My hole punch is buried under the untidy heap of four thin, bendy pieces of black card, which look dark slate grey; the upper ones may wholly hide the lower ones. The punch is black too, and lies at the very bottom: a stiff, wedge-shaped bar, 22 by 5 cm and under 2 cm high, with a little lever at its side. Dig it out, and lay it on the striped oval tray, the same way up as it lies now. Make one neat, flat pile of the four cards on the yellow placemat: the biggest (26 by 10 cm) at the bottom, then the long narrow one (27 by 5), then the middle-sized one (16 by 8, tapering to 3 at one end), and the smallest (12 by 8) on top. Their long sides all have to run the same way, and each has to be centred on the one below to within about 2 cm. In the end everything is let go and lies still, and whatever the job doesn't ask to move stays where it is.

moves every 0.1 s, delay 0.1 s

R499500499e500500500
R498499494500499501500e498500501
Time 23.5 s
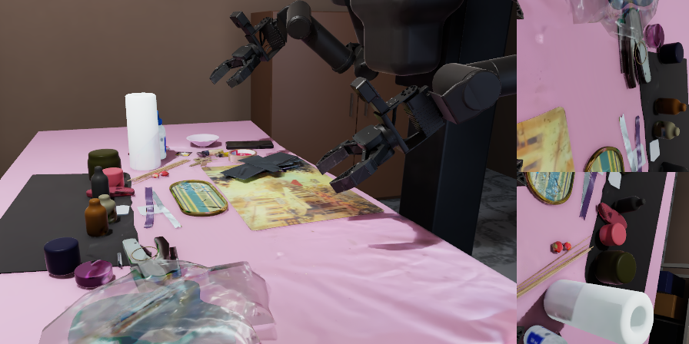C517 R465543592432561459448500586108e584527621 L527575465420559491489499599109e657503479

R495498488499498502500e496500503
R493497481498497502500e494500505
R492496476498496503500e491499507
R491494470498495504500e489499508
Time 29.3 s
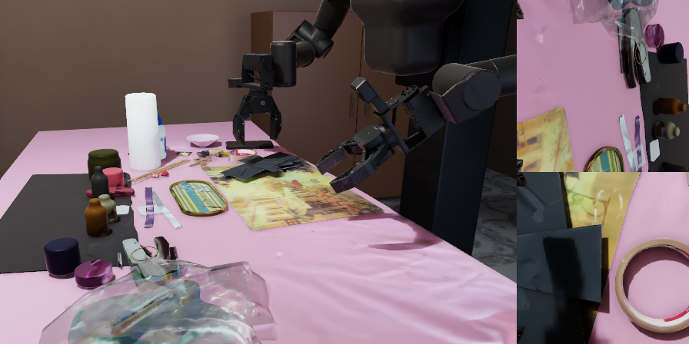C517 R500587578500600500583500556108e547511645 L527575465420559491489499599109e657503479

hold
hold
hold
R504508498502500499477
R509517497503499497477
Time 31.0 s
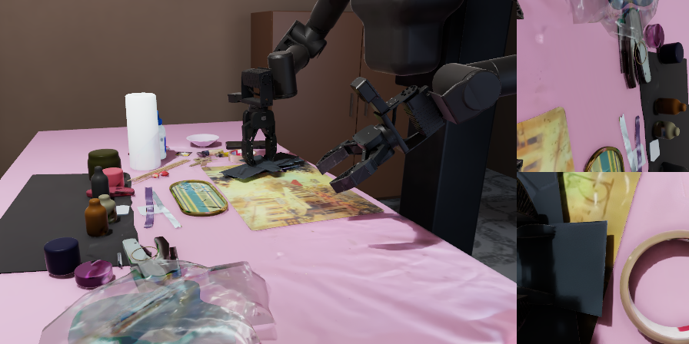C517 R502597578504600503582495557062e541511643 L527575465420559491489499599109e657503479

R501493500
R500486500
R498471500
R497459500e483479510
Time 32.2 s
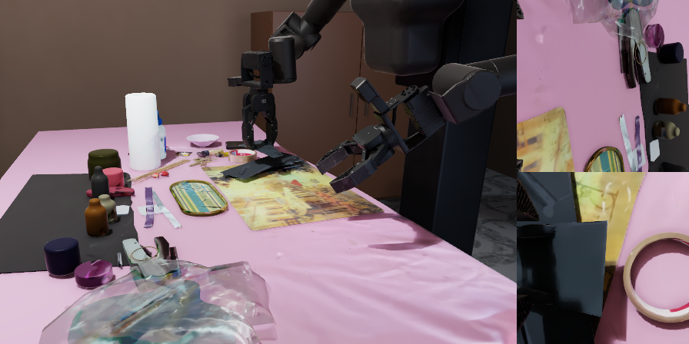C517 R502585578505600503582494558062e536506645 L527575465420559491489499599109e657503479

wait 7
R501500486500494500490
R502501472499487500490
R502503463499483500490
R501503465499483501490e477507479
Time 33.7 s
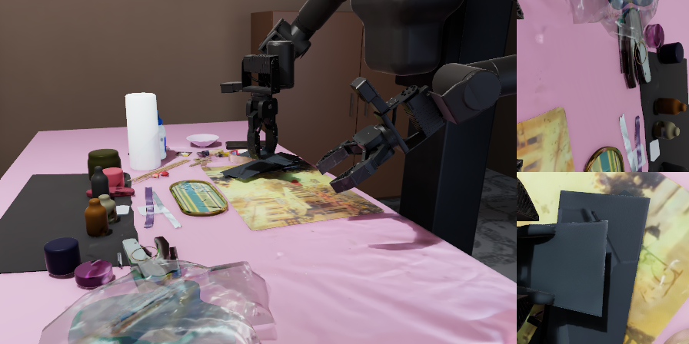C517 R504587555503600503554496584062e525511632 L527575465420559491489499599109e657503479

R501502465500484501490e476500473
R501502465499483501490
R501502465499482501490
R500502465499483501490
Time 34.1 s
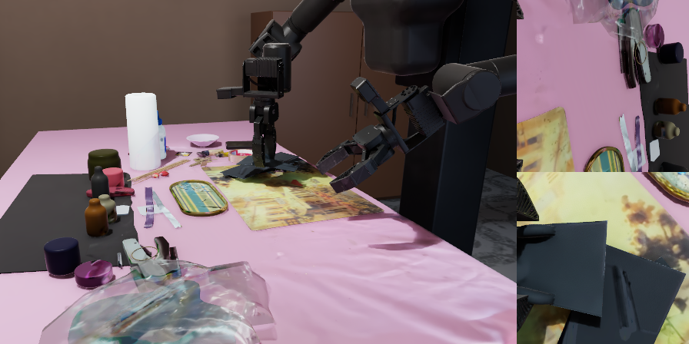C517 R504588543502600503535497594062e518512623 L527575465420559491489499599109e657503479

R501502464499483500490e476493469
R501502464499484500490e474489467
R498500465500483502490
R500501465500483501490
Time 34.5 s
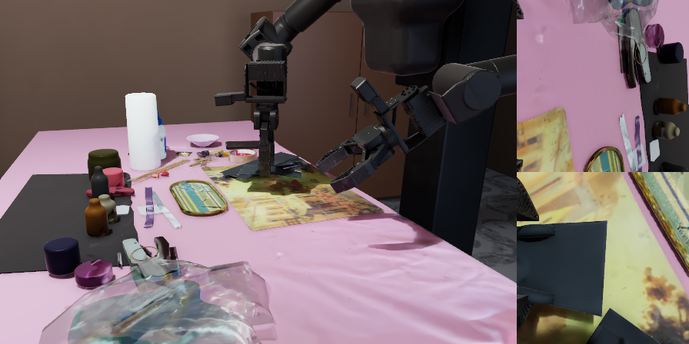C517 R505589528501600502509498600062e509510609 L527575465420559491489499599109e657503479

R501502465499483500490
R500502465499484501490e481485464
R501503466499484501490e481482462
R498502466500482502490
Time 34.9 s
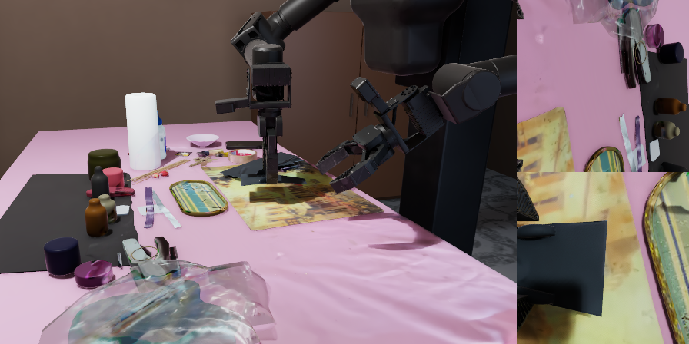C517 R506590513501600500485500599062e504507595 L527575465420559491489499599109e657503479

R499508469500483501490
R500513471499485501490
R500518483500491501490
R500520490501496501490e500497480
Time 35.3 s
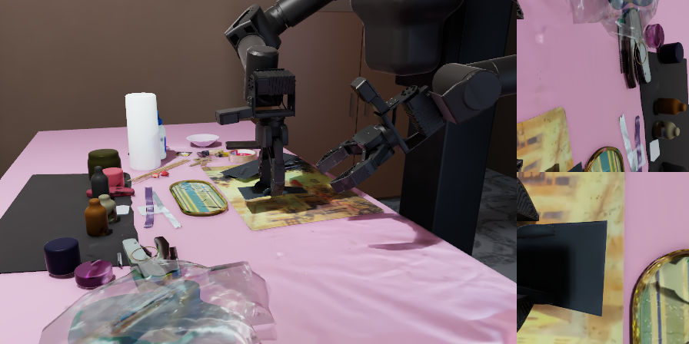C517 R506594503500600499466500594062e502504583 L527575465420559491489499599109e657503479

R500519497e500497487
R499515499
R499511501
R502508500
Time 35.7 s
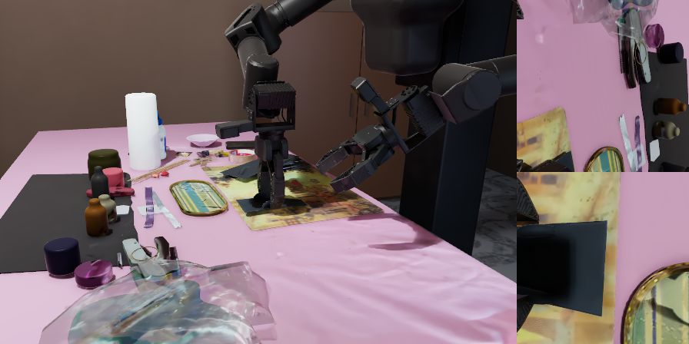C517 R506600502499600500466499594062e502504579 L527575465420559491489499599109e657503479

R502504500500499499518
R502502500500499499518
R501501500500500500515
R501500499500500500507
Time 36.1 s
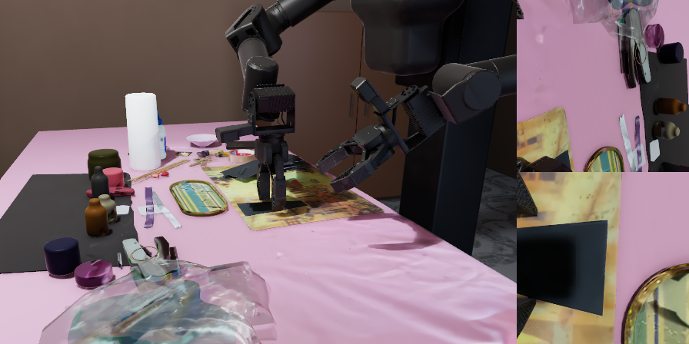C517 R506601502500600500465500594075e502504579 L527575465420559491489499599109e657503479

hold
hold
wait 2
R500491502
R500481503
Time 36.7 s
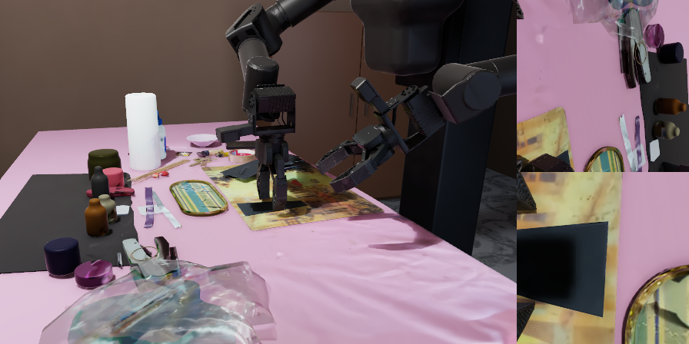C517 R507601502500600501465499594079e502503580 L527575465420559491489499599109e657503479

R497473509499500501528
R496471516499500501528
R496482512499501500522
R497493503499501500509
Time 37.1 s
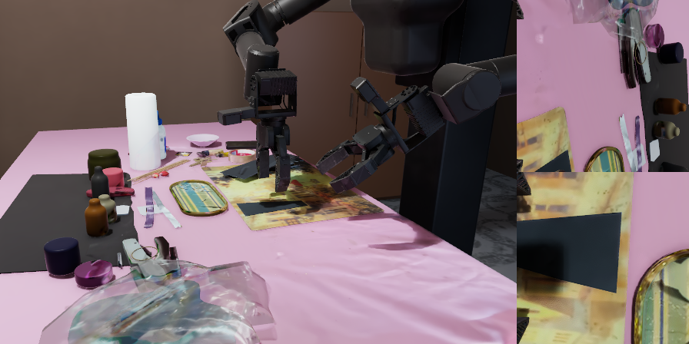C517 R506591507500600500465500594106e500501585 L527575465420559491489499599109e657503479

R499498499
R499499499
R499499499
R499499499
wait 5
R499498514500498500500
R499497528500496500500
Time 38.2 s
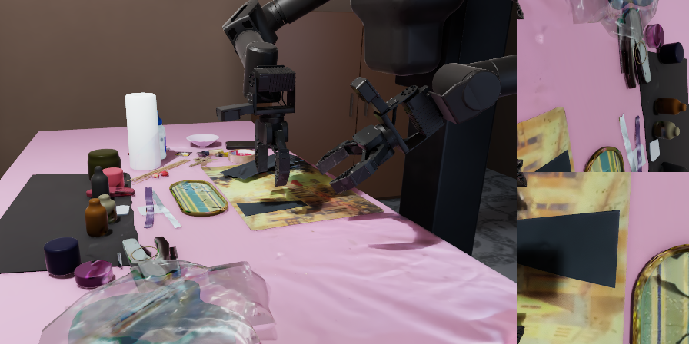C517 R507591508500600500464500593108e499500589 L527575465420559491489499599109e657503479

R497498537501495500500
R499499537501495500500
R499498537500495500500
R500498537500495500500e496484531
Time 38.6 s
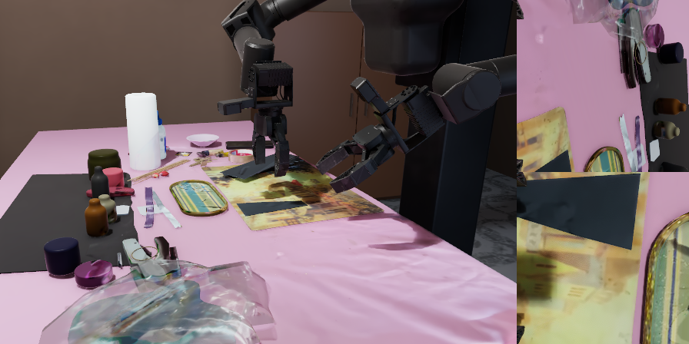C517 R506589522500600500458501591108e498497600 L527575465420559491489499599109e657503479

R499498538501495501500e497484529
R498498538501495501500
R499498537501495500500
R499498537501495500500
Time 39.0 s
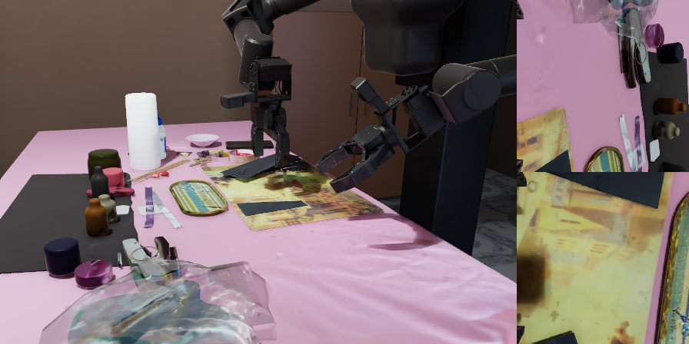C517 R505588536500600500452500588108e498491613 L527575465420559491489499599109e657503479

R500498537500495500500
R500498538500496500500
R500498538501496500500
R500498537501495500500
